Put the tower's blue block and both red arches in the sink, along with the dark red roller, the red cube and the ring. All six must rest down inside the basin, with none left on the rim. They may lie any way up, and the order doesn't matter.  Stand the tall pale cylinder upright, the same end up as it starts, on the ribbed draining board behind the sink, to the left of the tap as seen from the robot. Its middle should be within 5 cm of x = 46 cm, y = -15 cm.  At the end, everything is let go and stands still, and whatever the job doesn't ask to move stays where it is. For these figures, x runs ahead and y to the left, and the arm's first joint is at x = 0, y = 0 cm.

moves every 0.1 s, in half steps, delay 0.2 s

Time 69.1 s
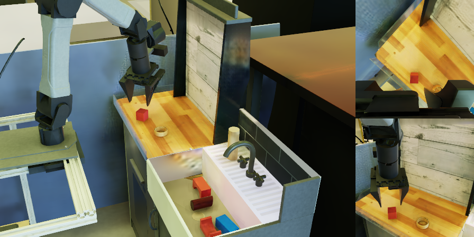C528 R471653558509597522590502457061

hold
hold
hold
hold
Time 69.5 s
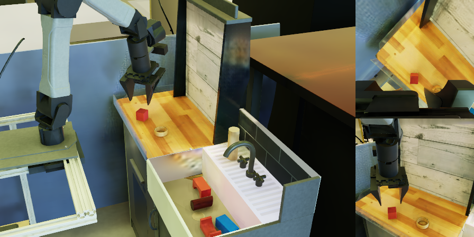C528 R471652559509597523590502457061

R505522508
R509540513
R509544513
R502542504
R498538500
R496538494
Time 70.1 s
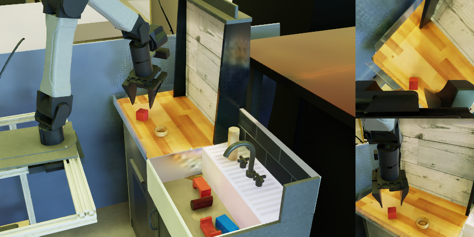C528 R473658561509597523591501458061

R489540487
R483540481494502504500
R483540481494502504500
R485536481494502504500
